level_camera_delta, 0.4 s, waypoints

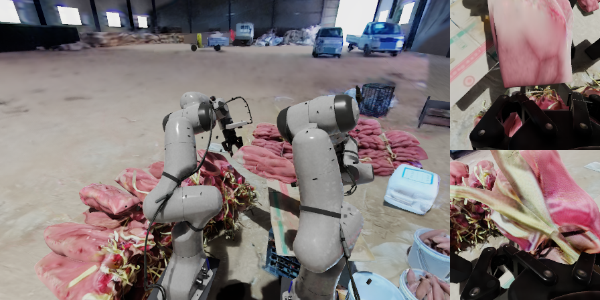R 355 666 946, -73 49 48, 64 25 72, 89. L 69 630 1184, 33 84 -44, -79 -2 -62, 62. Camera 883, 0 45 89, 100 0 0

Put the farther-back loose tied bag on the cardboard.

R530484519504493510499 L583497467496499495501
